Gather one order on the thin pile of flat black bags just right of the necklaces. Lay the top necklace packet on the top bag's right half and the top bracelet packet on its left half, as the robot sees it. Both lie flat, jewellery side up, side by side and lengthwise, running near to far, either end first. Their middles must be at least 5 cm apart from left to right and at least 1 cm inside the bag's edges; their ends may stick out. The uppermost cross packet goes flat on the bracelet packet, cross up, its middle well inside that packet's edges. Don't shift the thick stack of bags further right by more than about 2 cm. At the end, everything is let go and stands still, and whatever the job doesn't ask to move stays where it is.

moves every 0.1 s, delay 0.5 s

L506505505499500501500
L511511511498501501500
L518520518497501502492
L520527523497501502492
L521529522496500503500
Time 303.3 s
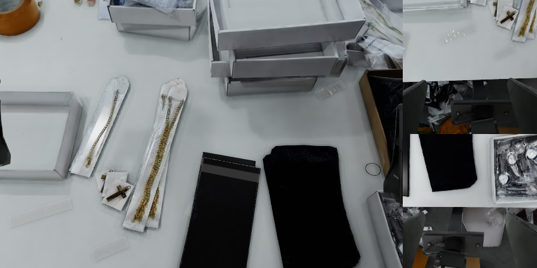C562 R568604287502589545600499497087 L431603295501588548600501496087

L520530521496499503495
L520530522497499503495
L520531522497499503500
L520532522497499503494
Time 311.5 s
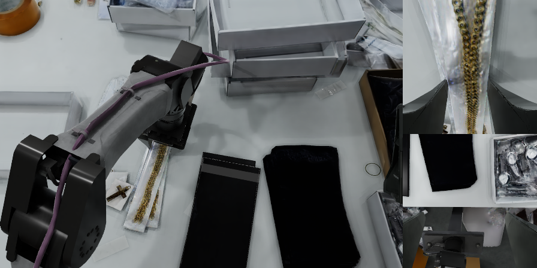C562 R568604287502589545600499497087 L479677333488597520596517478042

L498502498
L498502498
L498502498
L498502498
L498502498
L498502498
L498502498
L498502498
L498502498
L498502498
L498502498
L499495499501500500500
L499488501502500500500
L500478503504500499500
L502468505507500497500
L503457507510500496500
L504446509512500495500
L511445505511500494500
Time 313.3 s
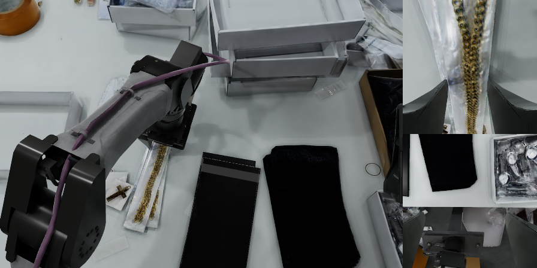C562 R568604287502589545600499497087 L479677333488597521596517478042

L517450497509500493500
L527461487506500492500
L536469478503499491500
L541472473502499490500
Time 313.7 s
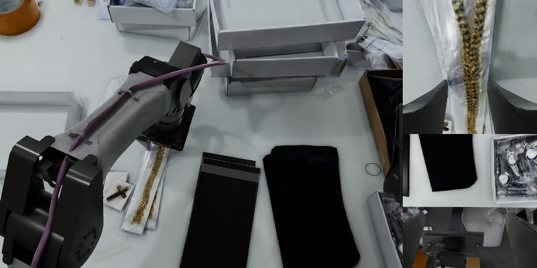C562 R568604287502589545600499497087 L478675332488597521596517478042

L542473471501498489500
L541473471501497488500
L542472471501497487500
L532473481502497488500
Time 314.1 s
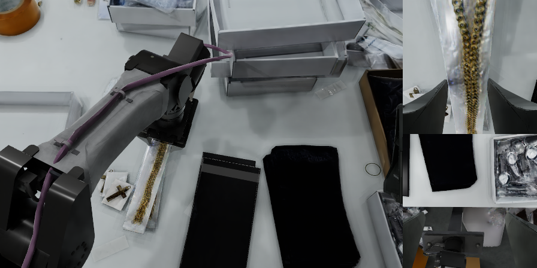C562 R568604287502589545600499497087 L481668330490596525596516478042

L533475481502497489500
L535477478502497489500
L540478473502497489500
L534476481503498489500
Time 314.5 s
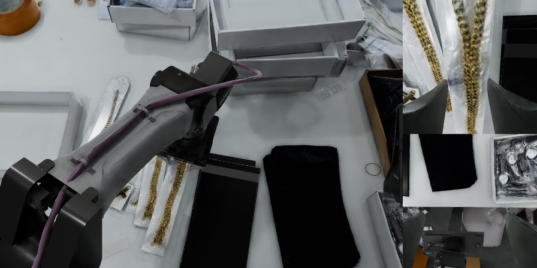C562 R568604287502589545600499497087 L492668319493597522597512477042

L535477483504497490500
L536480481505497491500
L538482478505497492500
L533481482505498492500
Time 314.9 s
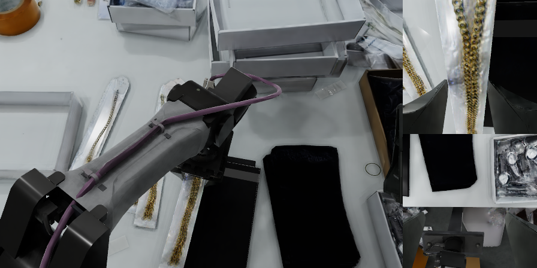C562 R568604287502589545600499497087 L499668311496598519597509478042

L529481488505497492500
L525481492505497493500
L523482493506497493500
L523483493505498493500
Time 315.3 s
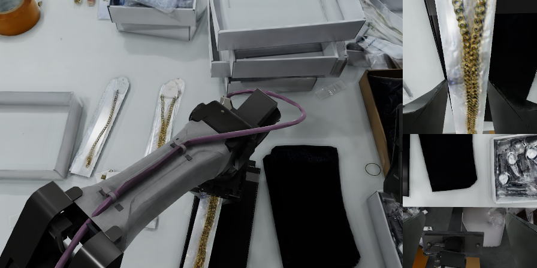C562 R568604287502589545600499497087 L508670303498598517597506478042

L519483495504498494500
L514483500504498495500
L511486503504498495500
L509489503503498496500
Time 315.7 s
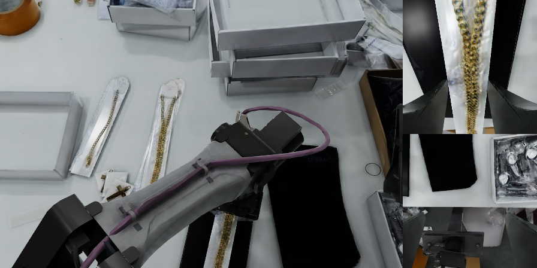C562 R568604287502589545600499497087 L514671296499598518597505478042

L509492503502499497500
L509494503502499497500
L508495503501499498500
L508495502
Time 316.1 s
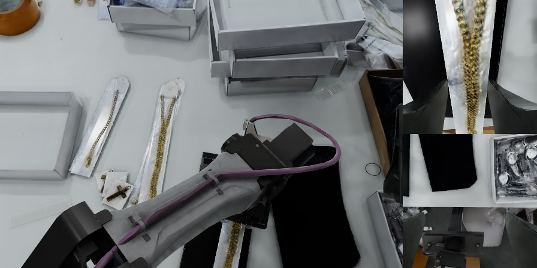C562 R568604287502589545600499497087 L517672294500598518598504479042

L509495503501499497500
L509493503502499497500
L509492503502499497500
L509493503502499497500
L509492503502500497500
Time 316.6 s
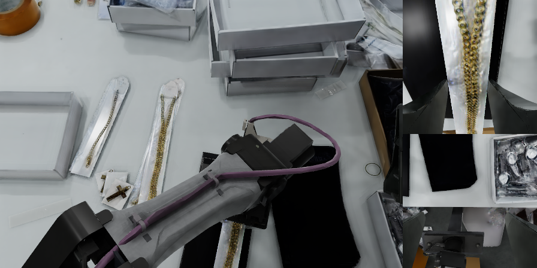C562 R568604287502589545600499497087 L517673294499598518598505479042

L508493503502500497500
L507493504
L505495503
L503496502
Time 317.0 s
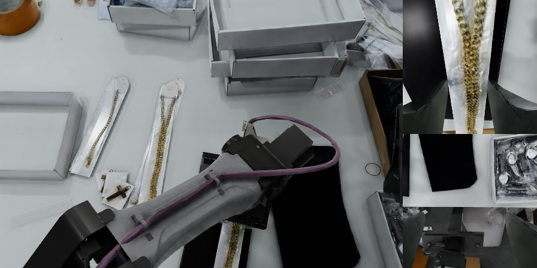C562 R568604287502589545600499497087 L517673293499598518598505480042

L502498501
L501498500
hold
hold
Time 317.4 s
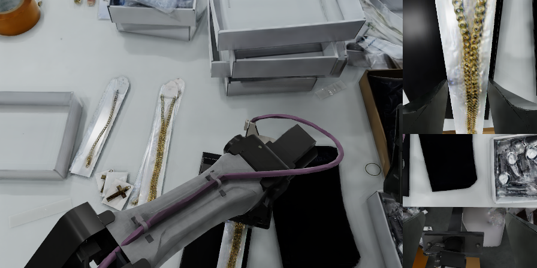C562 R568604287502589545600499497087 L518672294500598519598504480042

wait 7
L500502499499500501500
L499505499
L499508499498500502500
L498509498
L498512498497500503500
L497515497497500503500
L497516497497500503500
L496515497497500504500
L496515496496500504500
L496515497497500504500
L497513497497500503500
L497511497497500503500
L497509497498500502500
L498506498
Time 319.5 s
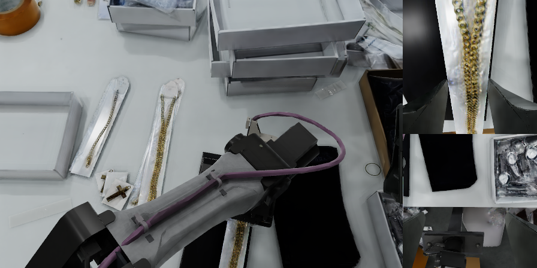C562 R568604287502589545600499497087 L519672294501598520598503480042

L499502499
L498502499
L499502499
L499502499
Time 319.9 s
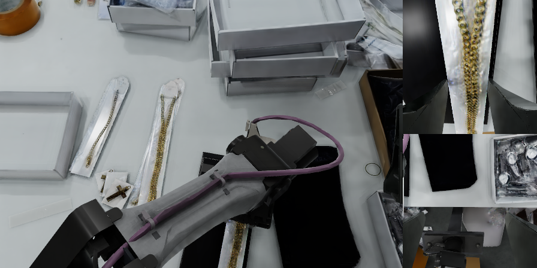C562 R568604287502589545600499497087 L519675294499598518598505480042

L499501499
L499501499
L499501499
L499501499
L499501499
L498502499
L498502499499500501517
L498501499499500501517
L499501499499500501511
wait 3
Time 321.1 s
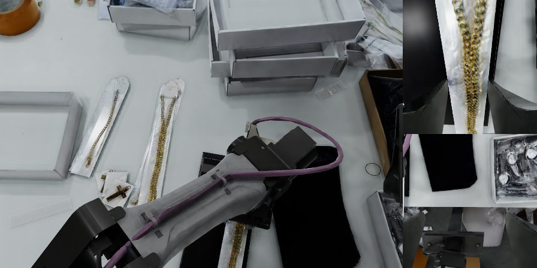C562 R568604287502589545600499497087 L519675294499598518598505480045

L502491502502500498500
L503484503503500496500
L505474504505500494500
L505464505506500492500
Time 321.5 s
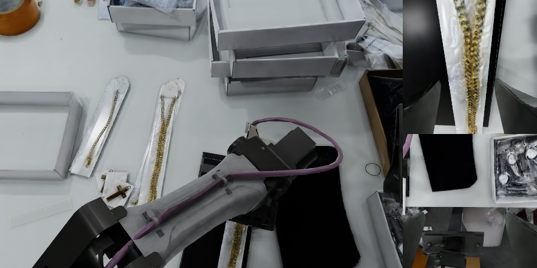C562 R568604287502589545600499497087 L519676294498598517598505480058

L499461509506500493500
L492461514506500494500
L481470521506501496500
L471476530506501498500
L464479531505501499500
L462482530505502500500
L462483529505504500500
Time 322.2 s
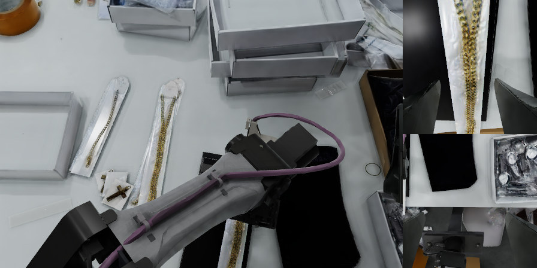C562 R568604287502589545600499497087 L519672294501598519598503480058

L462484531506504500500
L474483523506504499500
L473483523506504499500
L471483525506504500500
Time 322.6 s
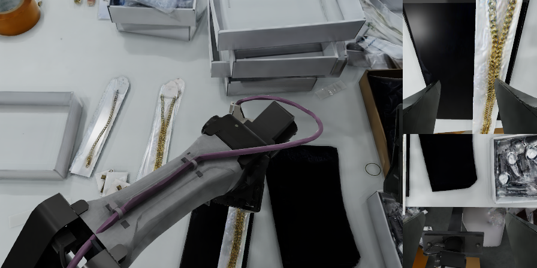C562 R568604287502589545600499497087 L513669300501598520598503481058

L464483530506503500500
L472483524506503499500
L474483525506503499500
L472483527506504500500
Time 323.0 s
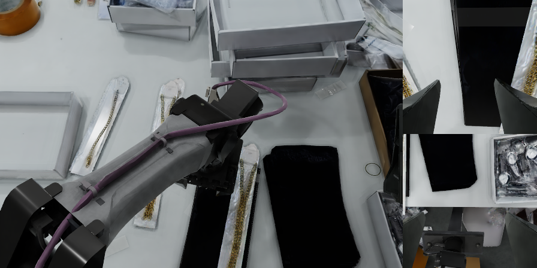C562 R568604287502589545600499497087 L501669308499598521598505481058

L466483533507503500500
L474483529507503499500
L475485530507503499500
L474486532507504500500
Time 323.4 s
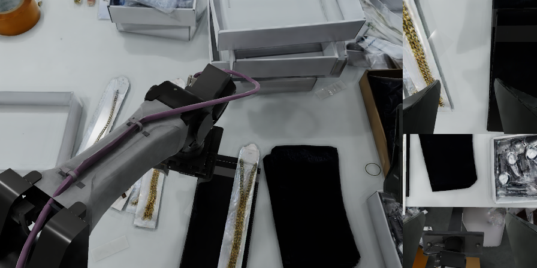C562 R568604287502589545600499497087 L491669315498598521598507479058

L467487537507503500500
L474491529505503500500
L474496527504503501500
L474498529504504501500
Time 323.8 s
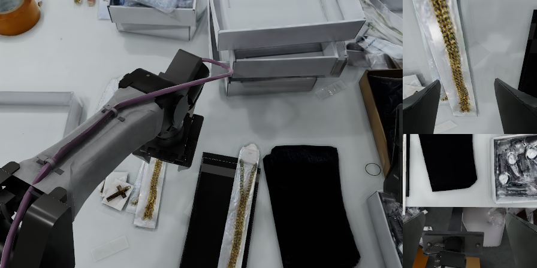C562 R568604287502589545600499497087 L482668321496597523597509478058

L467498534504503501500
L473497528504502501500
L473498527504503500500
L473500528504503500500
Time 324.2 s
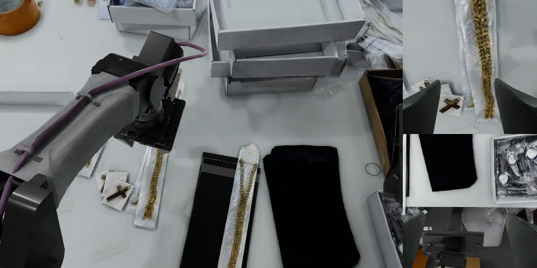C562 R568604287502589545600499497087 L473666329496596526597510478058

L469502531503503499500
L472501527503502499500
L476500523503502499500
L482498519503502499500
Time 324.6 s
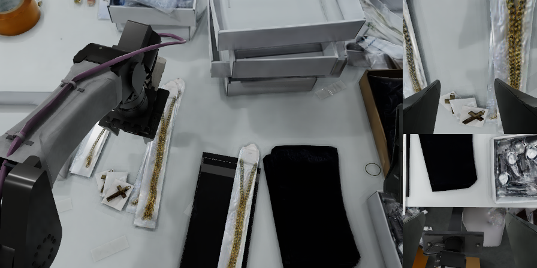C562 R568604287502589545600499497087 L465667336495596527597512477058

L484497518503502499500
L484498516
L485498513
L486497511
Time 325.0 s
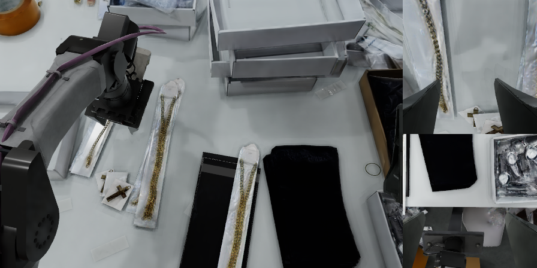C562 R568604287502589545600499497087 L456670343495596527596512476058

L488496511
L488496511
L488497511
L489497510
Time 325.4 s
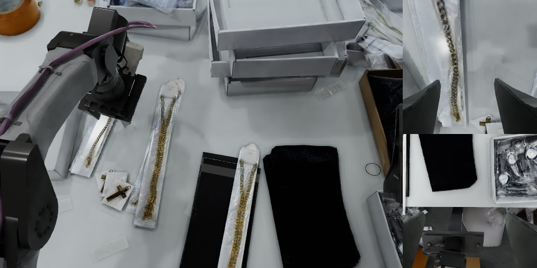C562 R568604287502589545600499497087 L453671347496596528596511476058

L490496508
L493495506
L494495505
L494495505
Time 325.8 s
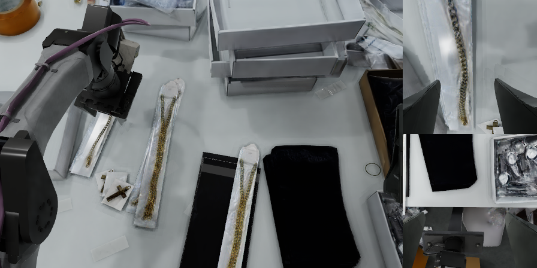C562 R568604287502589545600499497087 L450671349496596528596511475058

L494495505
L495495505
L497497504
L499498502
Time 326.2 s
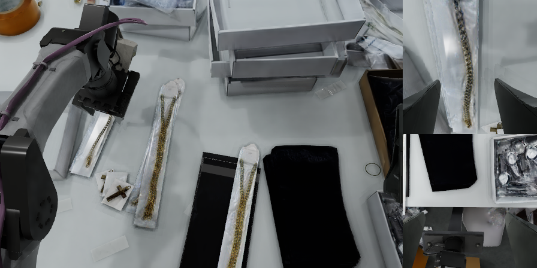C562 R568604287502589545600499497087 L449672349496596528596511475058

hold
hold
hold
L497506497499499501500
